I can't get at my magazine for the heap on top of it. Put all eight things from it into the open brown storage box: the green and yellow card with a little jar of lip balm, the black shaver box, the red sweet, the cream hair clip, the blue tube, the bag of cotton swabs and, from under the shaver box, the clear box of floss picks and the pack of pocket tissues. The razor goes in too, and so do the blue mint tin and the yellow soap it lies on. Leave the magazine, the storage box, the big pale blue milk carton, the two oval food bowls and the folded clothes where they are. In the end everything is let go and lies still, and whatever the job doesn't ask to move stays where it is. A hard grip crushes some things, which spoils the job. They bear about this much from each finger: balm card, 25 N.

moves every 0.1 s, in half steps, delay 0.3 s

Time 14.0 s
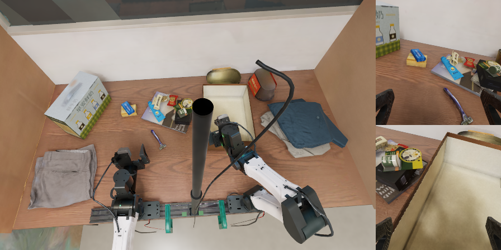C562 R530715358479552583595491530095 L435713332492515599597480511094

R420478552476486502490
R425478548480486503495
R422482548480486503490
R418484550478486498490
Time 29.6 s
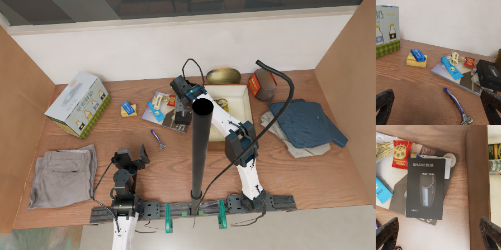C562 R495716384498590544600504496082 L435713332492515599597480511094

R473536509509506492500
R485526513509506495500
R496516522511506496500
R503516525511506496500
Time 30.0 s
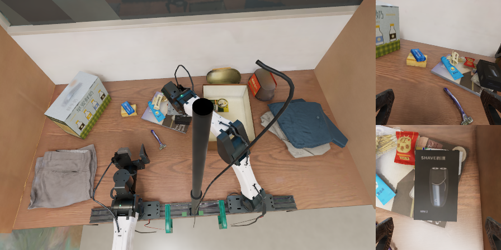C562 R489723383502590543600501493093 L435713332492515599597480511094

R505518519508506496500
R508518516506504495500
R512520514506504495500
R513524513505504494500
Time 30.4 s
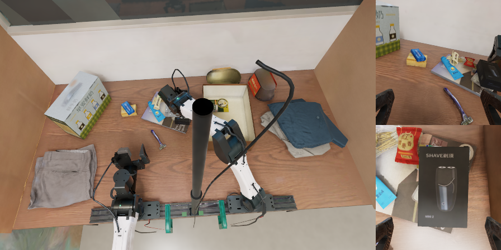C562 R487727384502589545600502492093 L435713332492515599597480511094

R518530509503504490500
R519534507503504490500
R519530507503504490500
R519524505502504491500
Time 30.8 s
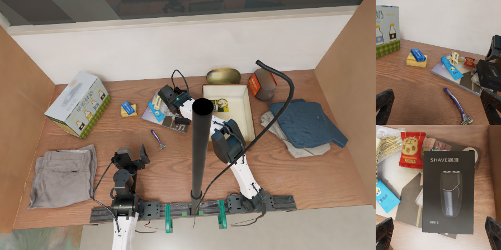C562 R485728386501588547600504492093 L435713332492515599597480511094

R519518505502504491500
R519516505502504491500
R518516503502504491500
R518516503502504491500
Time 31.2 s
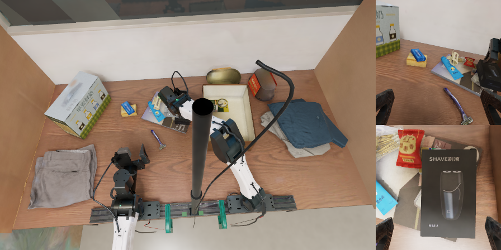C562 R485730386501588547600503492093 L435713332492515599597480511094

R516514502501502493500
R510510503
R506504502
hold
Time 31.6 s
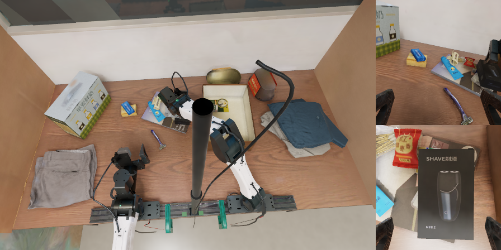C562 R486731386503588547600501491093 L435713332492515599597480511094

hold
hold
hold
R507518511502500501500
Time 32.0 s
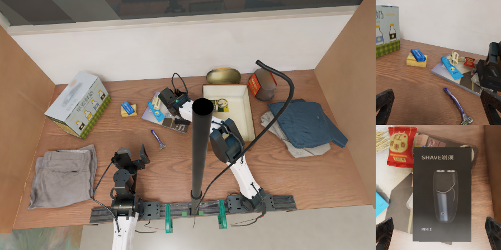C562 R487732386505588547600499491093 L435713332492515599597480511094

R514536518
R521540519
R521540519
R512536517
R506532515
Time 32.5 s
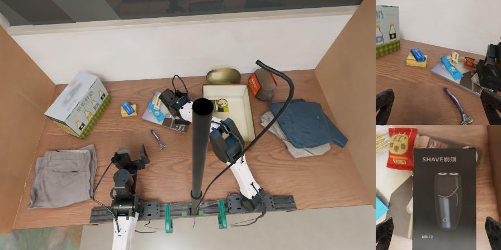C562 R487735388504587549600501490093 L435713332492515599597480511094

R506526512
R504516508
R503512510
R499512512
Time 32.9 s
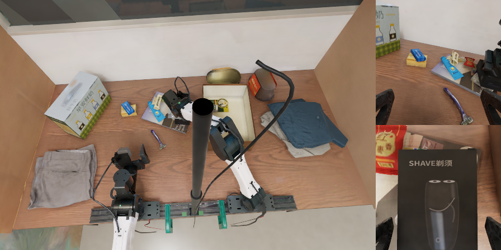C562 R489741391505587548600500490093 L435713332492515599597480511094

R498514516
R495506519
R488494521
R486482522504500505495
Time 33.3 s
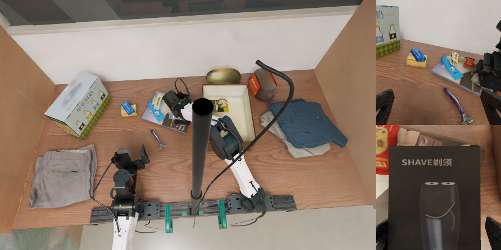C562 R490744391506588547599498490093 L435713332492515599597480511094

R488480519504500505495
R492482514502500504493
R494484511502500504493
R495484509502500504493
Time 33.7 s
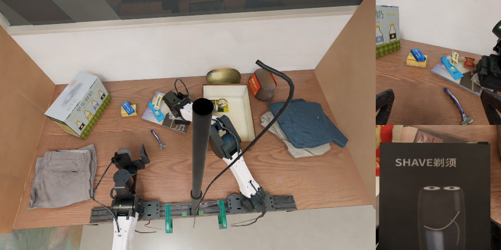C562 R490746393507588547599498490090 L435713332492515599597480511094

R495484509502500504493
R495486509500500503493
R498490506500500503493
R498490506500500503495
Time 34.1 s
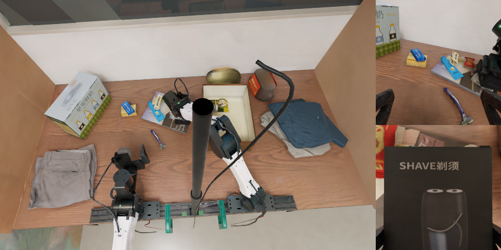C562 R489745393506588547599498490080 L435713332492515599597480511094

R496490505500500503495
R496492505502500501506
R498494503
R497494500
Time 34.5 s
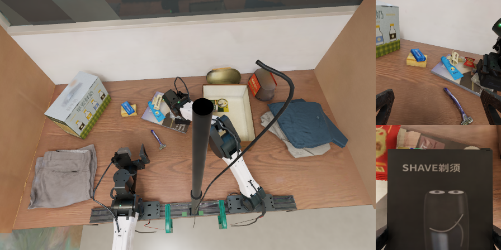C562 R489745394506588547599498490078 L435713332492515599597480511094

R497494500
R497494500
R497496500
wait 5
R497484500
R494470501
R493442492
R494420485
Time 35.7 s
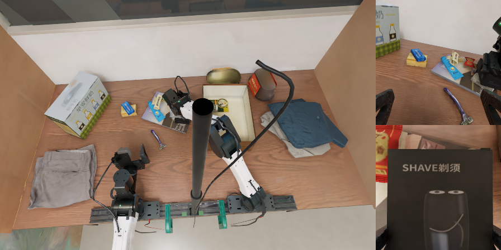C562 R489744394506588547599499490078 L435713332492515599597480511094

R502392474503498500500
R503360470508498503500
R524336473512496504500
R542326479515496507500
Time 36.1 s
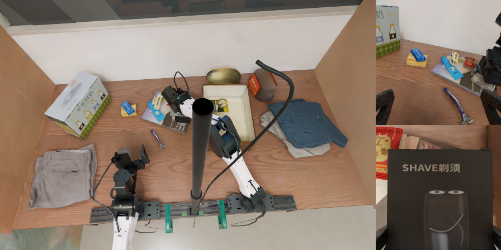C562 R490739392509590543599495490078 L435713332492515599597480511094

R564356489514496505500
R576396496510496503500
R594434499506498499500
R572472495
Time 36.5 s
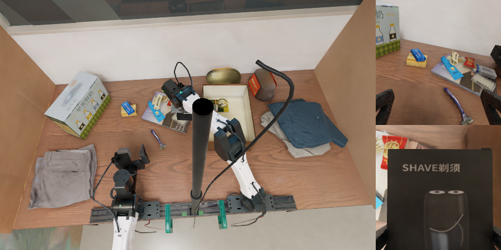C562 R494720387508589544600495493078 L435713332492515599597480511094

R566486496
R569490495498494499500
R586486496498494499500
R568480497
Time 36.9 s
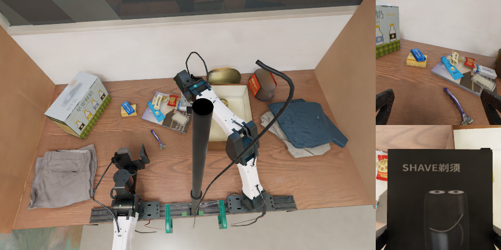C562 R506709388509588548600495492078 L435713332492515599597480511094

R564486499502494501500
R566498500500492500500
R581506500498492499500
R564502496
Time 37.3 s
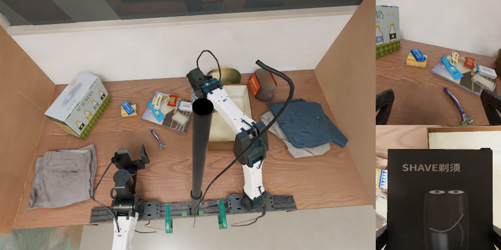C562 R518709390510588547599492492078 L435713332492515599597480511094

R560506498500494500500
R556512503500492503500
R569522505499492502500
R557516498497494500500
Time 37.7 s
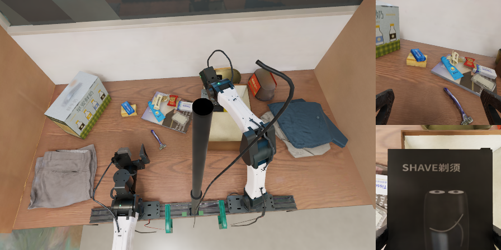C562 R529711392512587547599490493078 L435713332492515599597480511094

R550524501497492500500
R542532507500492503500
R551546512500492503500
R542536502496494502500
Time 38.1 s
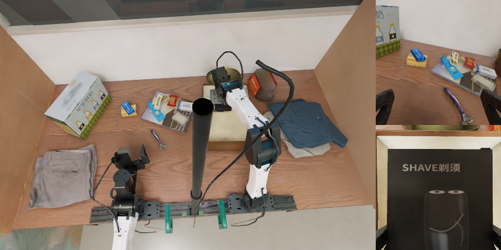C562 R539715395512587547599489494078 L435713332492515599597480511094

R533550503494494501500
R526566512496492502500
R531590516493492502500
R527584501487494500500
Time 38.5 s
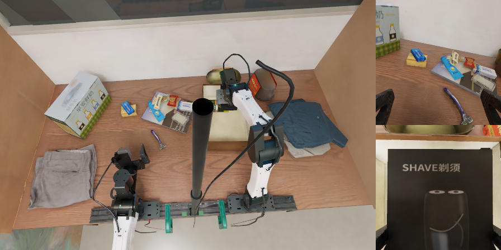C562 R547718399512586549599489496078 L435713332492515599597480511094

R521586499487496500500
R512578507493494502500
R514580511493496502500
R515574497489496501500
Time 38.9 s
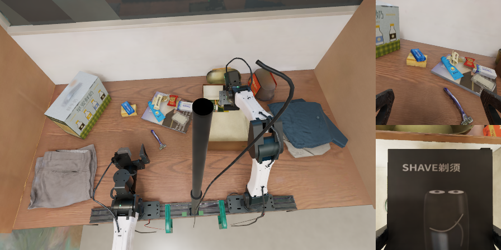C562 R551727403512586550599487497078 L435713332492515599597480511094

R512566494490498503500
R508554496494496505500
R507552498494498505500
R509554492492498504500
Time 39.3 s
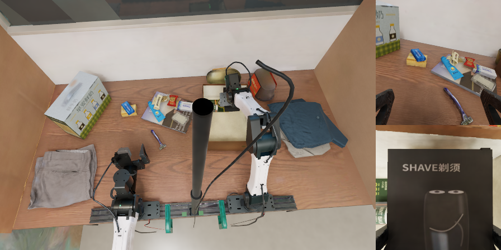C562 R553735407513586550599486498078 L435713332492515599597480511094

R506550492494498505500
R503540490494498505500
R504540488494498505500
R504542488494498505500
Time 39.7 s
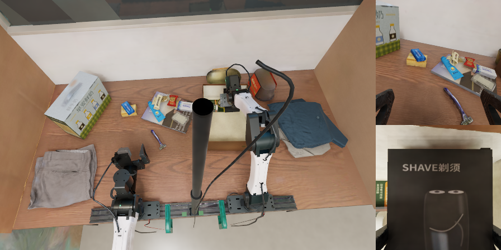C562 R554739409513586550599486499078 L435713332492515599597480511094

R505544491494498505500
R507544488492498504500
R505540486492498504500
R503532487494498505500
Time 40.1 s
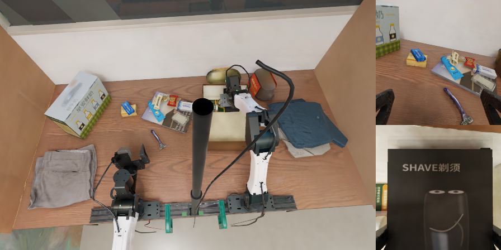C562 R554741410512585550599486499078 L435713332492515599597480511094

R501526486495500506500
R500524487495500506500
R501524486495500506500
R501524486495500506500
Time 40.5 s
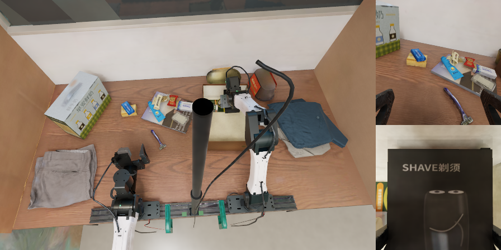C562 R555743410513586549599486499078 L435713332492515599597480511094

R503522487495500504500
R500514490
R498508496
R498506499
hold
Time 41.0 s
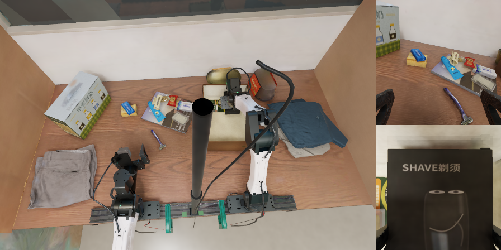C562 R555745409511587548599487500078 L435713332492515599597480511094

hold
R500500500500500500516
R500500500500500500516
R501500498499500502509
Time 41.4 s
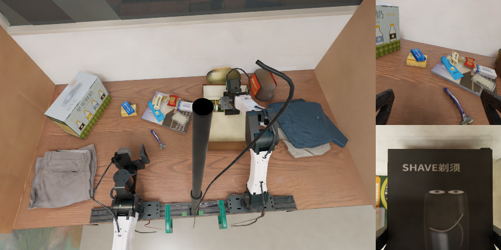C562 R555746408511587547599488500078 L435713332492515599597480511094

hold
hold
hold
hold
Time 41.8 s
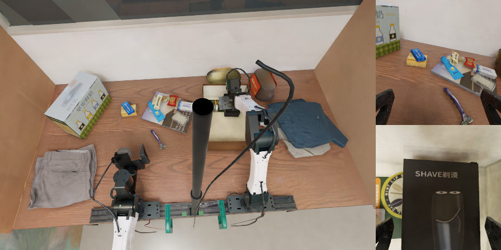C562 R555746409511587548599488500093 L435713332492515599597480511094

hold
hold
hold
hold
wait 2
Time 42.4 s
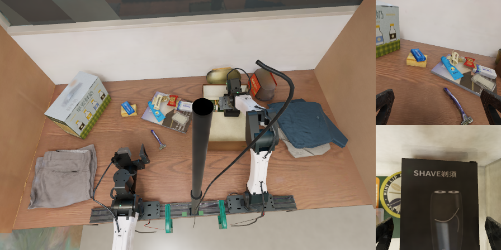C562 R555746408510587548599488500093 L435713332492515599597480511094

R493476489
R487452480
R475414470506494499500
R464376467513488500500
R443360463514474501500
R425366460513462500500
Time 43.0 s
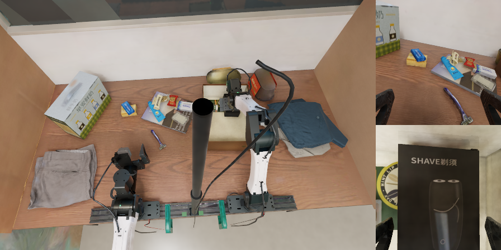C562 R556745405511589544599488500093 L435713332492515599597480511094

R403390465511452499500
R387404476511448499500
R383424491513450500500
R386428503514452501500
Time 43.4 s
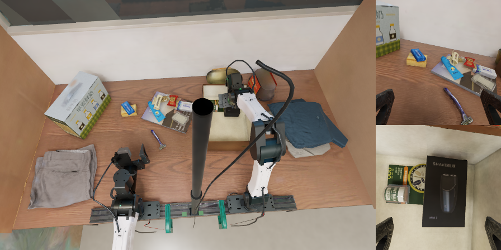C562 R550726399506587549599488509093 L435713332492515599597480511094

R402434505516458502500
R403444511516460502500
R399458513514458501500
R402466515512460501500
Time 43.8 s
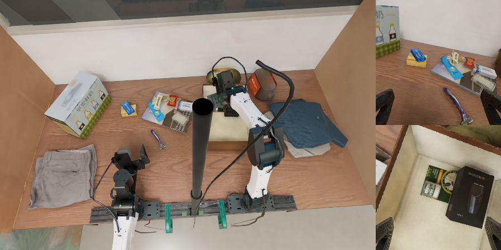C562 R534718397495586550594488531093 L435713332492515599597480511094

R399486516509460502500
R398500514507458501500
R403502514507460501500
R398502517509460502500
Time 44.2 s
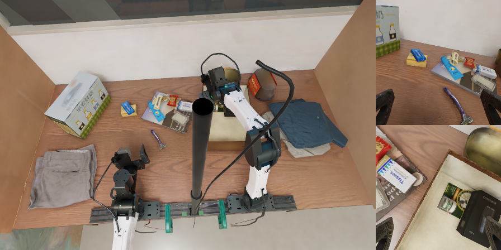C562 R523712399485583554589487545093 L435713332492515599597480511094

R396504520510458503500
R400506521512460504500
R401518520509460505500
R401526520509458505500
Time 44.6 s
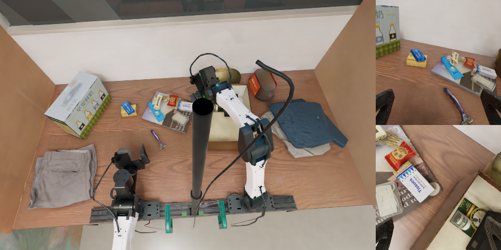C562 R509714401475582551578487561093 L435713332492515599597480511094

R401530520509458505500
R411544517509458505500
R421550517511462506500
R432550513509464505500
